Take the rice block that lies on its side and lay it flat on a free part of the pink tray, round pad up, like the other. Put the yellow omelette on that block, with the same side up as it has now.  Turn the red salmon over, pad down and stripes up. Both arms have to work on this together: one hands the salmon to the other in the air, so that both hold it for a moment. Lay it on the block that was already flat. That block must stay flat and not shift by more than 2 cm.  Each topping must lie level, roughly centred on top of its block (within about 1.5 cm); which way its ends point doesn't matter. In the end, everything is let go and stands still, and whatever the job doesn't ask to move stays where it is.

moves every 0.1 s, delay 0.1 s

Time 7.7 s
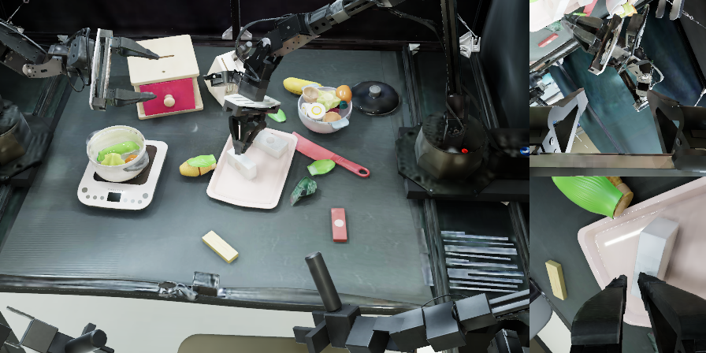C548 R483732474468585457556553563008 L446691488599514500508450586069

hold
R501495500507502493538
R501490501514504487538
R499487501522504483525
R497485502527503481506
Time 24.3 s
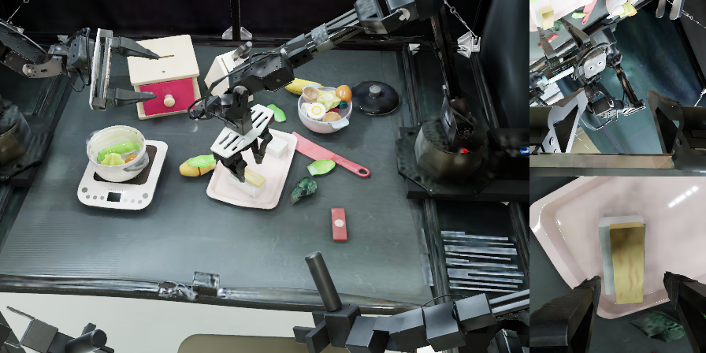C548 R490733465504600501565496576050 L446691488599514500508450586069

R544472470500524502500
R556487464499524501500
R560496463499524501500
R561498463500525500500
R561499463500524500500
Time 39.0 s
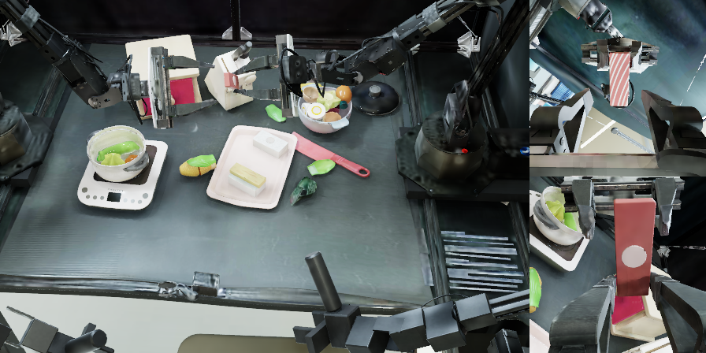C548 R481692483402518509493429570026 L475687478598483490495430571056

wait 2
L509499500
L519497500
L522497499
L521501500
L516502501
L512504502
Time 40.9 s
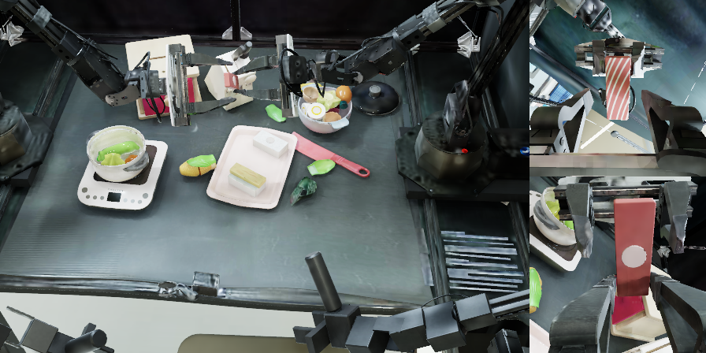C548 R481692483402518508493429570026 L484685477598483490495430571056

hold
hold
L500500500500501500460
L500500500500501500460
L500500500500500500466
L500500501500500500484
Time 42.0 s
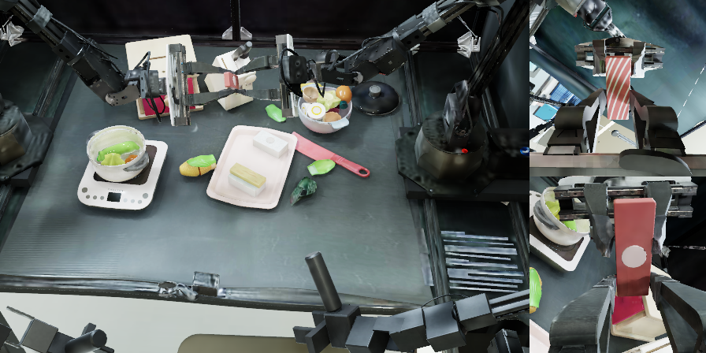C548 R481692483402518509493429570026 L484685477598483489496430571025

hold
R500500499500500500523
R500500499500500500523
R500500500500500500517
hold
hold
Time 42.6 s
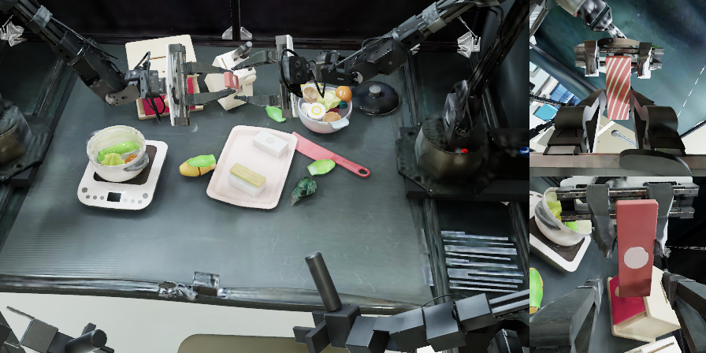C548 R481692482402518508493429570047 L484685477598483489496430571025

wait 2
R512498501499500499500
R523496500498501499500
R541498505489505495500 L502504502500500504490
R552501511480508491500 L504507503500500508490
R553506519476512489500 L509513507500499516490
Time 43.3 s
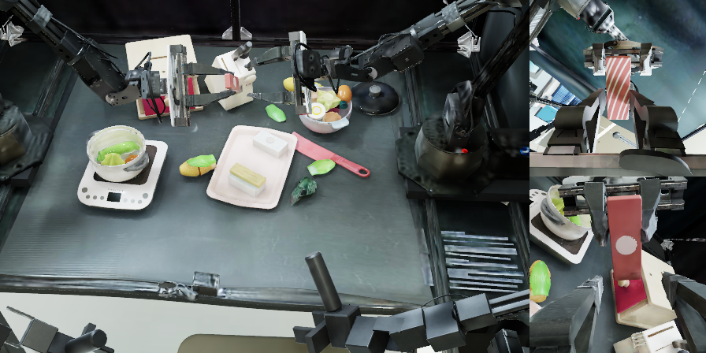C548 R492690483403523509493439579047 L484688477599489489500429571025

R550512527478516487500 L512513509500498521490
R546515528479518487500 L513514510500498524490
R544515528478519488500 L512515510499498525490
R542516527478521489500 L512516510499498525490
R541515525479522489500 L512515510499498525490
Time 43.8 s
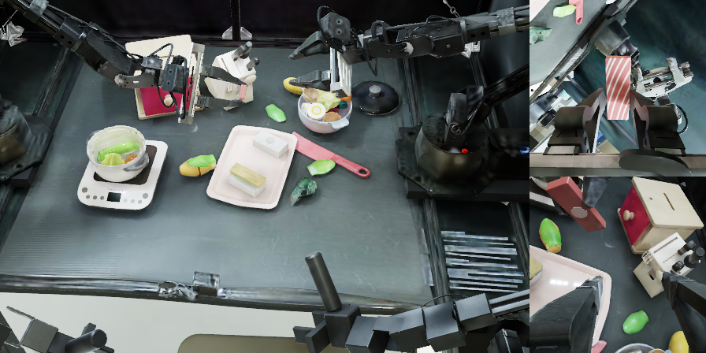C548 R512693495413544523509469595047 L490699481596526492524434571025

R539515524481522489500 L513513509500497525490
R537512524483522489500 L513516510500497525490
R534508524484522490500 L513519508499498526490
R532506523483523490500 L512520508499498526490
R526504518486519492500 L511520508499498526490
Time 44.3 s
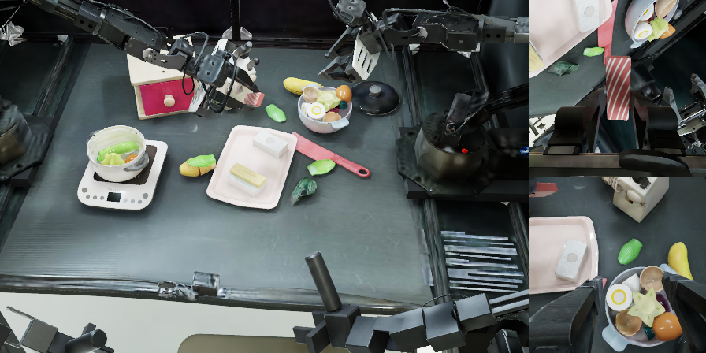C548 R529699504432565535539492592047 L495707485579562496545448573025

R520503514489515493500 L511519508499497526490
R510500508494508496500 L509520508500497526490
R503499504497504498500 L508519507500498526490
R500499502 L507519506500498526490
R499500502 L506519506499498526490
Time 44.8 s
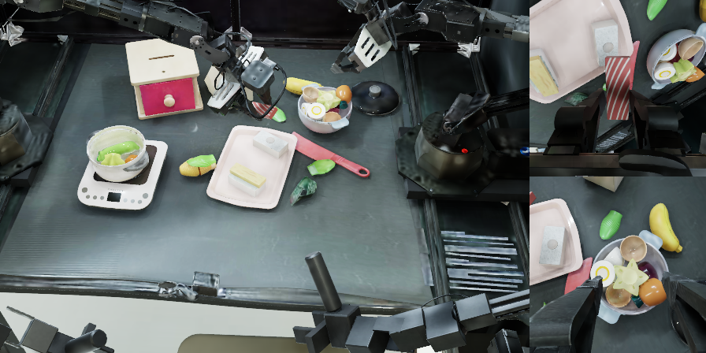C548 R534699508440571537551499586047 L498719489547588499559470575025

R499500502 L504520504499498525490
R499500502 L504519503500498525490
L502521502500497525490
L501521502500497525490
L500518501500499518490
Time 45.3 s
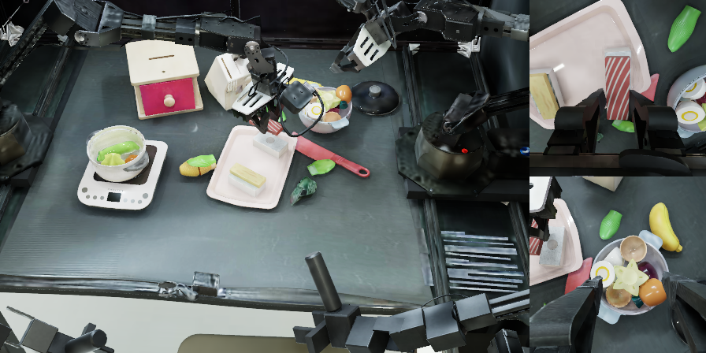C548 R534699508441572537551499586047 L500732490508600500562495578025

L500513501500500510490
L501505500
L502500501
L502495501
L502493500
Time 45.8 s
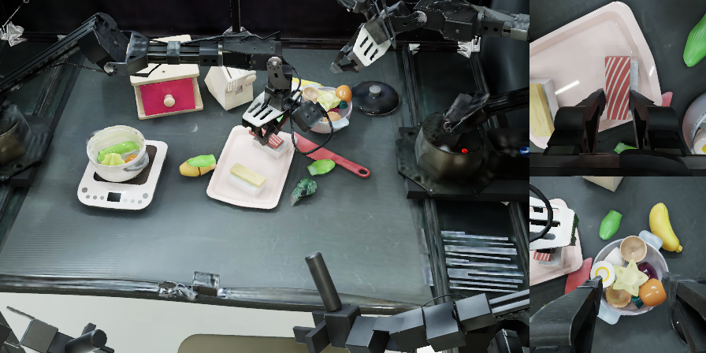C548 R534699508441572537551499586047 L499738490498600500562502578025

L501492500
L501492500
L501492500
L501492500
L501492500
L501492500
L501493500
L501493500
L501494500
L501494499
L501495500
L500498500
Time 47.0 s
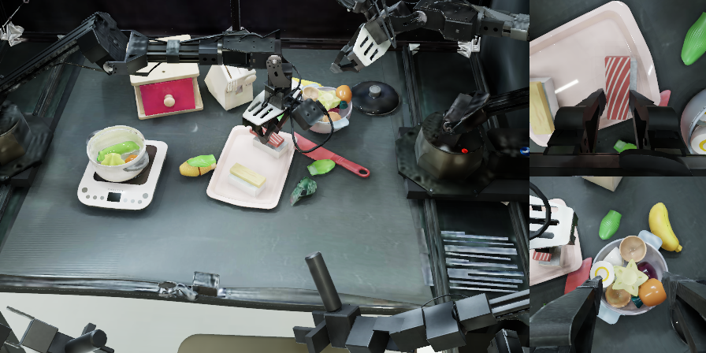C548 R534699508441572537552499586047 L499737490499600500562501578025

hold
hold
hold
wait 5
L503502501
L507504501
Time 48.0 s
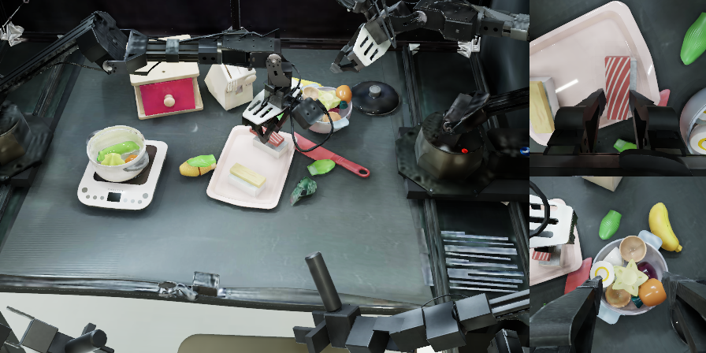C548 R534699508441572537552499586047 L499736491499600500562501578025

L507508501
L503516501
L501517501
L500516501
L501514499
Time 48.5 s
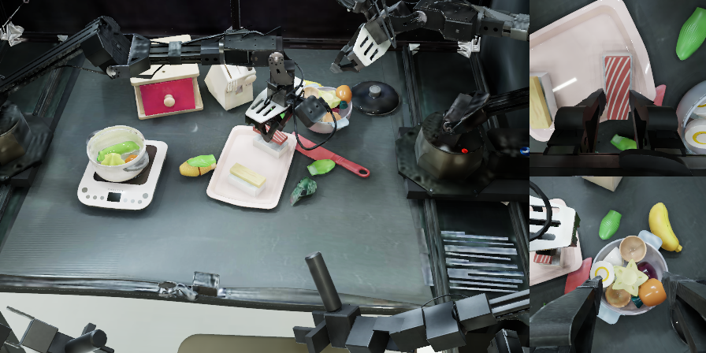C548 R534699508441572537552499586047 L501736491501600500562500578025

L500513499
L500512500
L500511500
L500511500
L499509500
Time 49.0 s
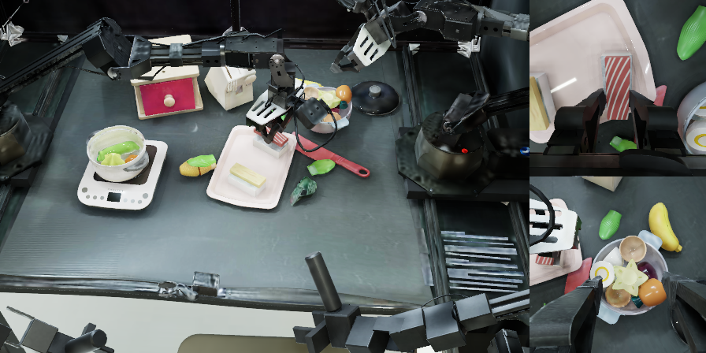C548 R534699508441572537552499586047 L501738491500600500562500578025

L499505500
L500503500
L499503500
L499502500
hold
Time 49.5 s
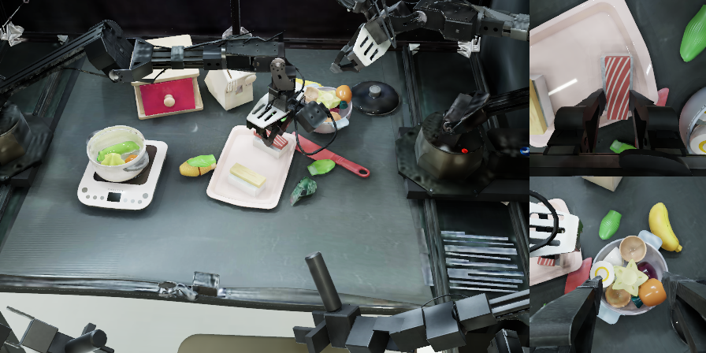C548 R534699508441572537552499586047 L501739491500600500562501578025

hold
L500500500500500500521
L500500500500500500521
L500500500500500500516
hold
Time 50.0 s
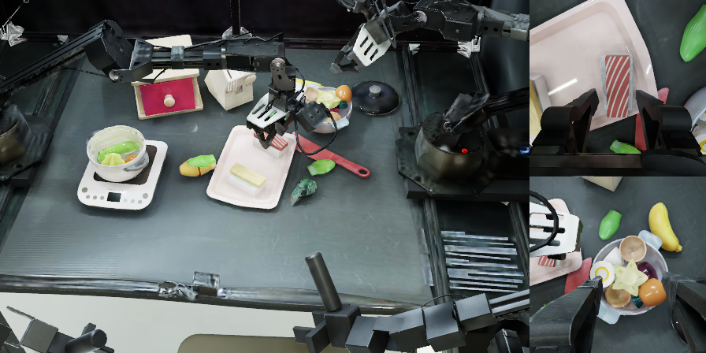C548 R534699508441572537552499586047 L501739491500600500562501578044

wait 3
L500488500500500499500
L500477500500500498500
L494458499500500491500
L494457499500500489500
L490442498499500482500
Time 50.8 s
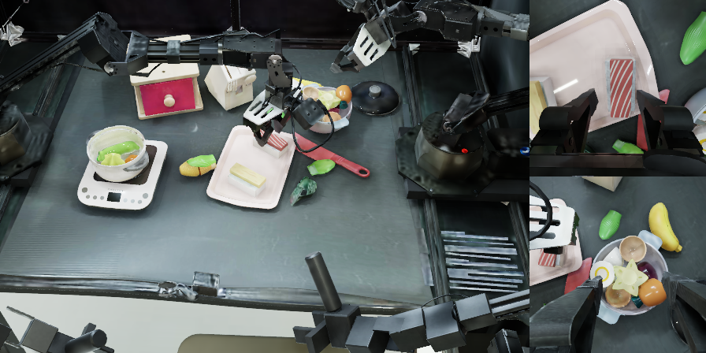C548 R534699508441572537552499586047 L500732491505600500562497578044

L481448498499500483500
L476451498499500482500
L483468499499500489500
L492484499499500494500
L497494500
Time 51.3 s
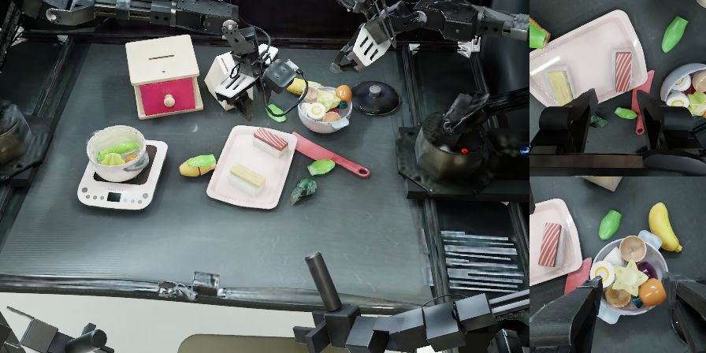C548 R534699508441572537552499586047 L493717490522597498561487578044

L499495500
L500493500
L501493500
L501495500
L500497499
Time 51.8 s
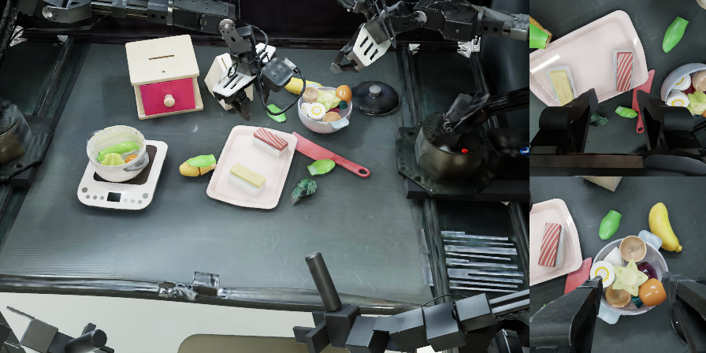C548 R534699508441572537552499586047 L493717490523597498561487578044

L500498499
hold
hold
hold
hold
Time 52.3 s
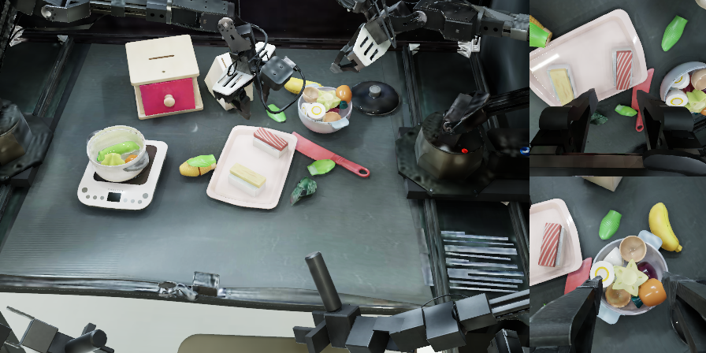C548 R534699508441572537552499586047 L493716490524597498561487578044

hold
hold
hold
hold
hold
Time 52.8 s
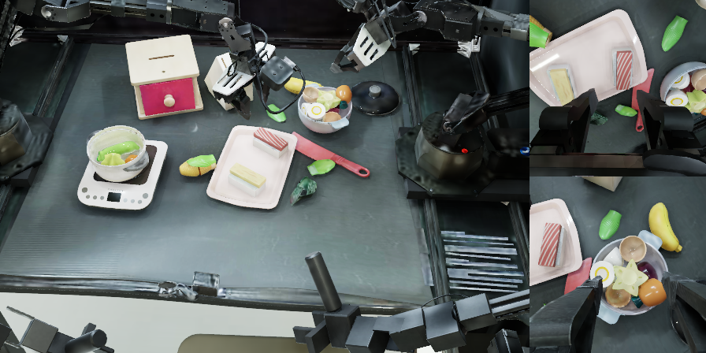C548 R534699508441572537552499586047 L493716490524597498561487578044

hold
hold
hold
hold
hold
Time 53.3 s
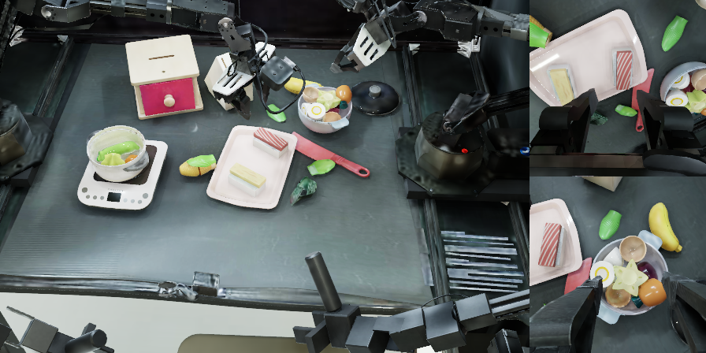C548 R534699508441572537552499586047 L493716490524597498561487578044

hold
hold
hold
hold
hold
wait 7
done
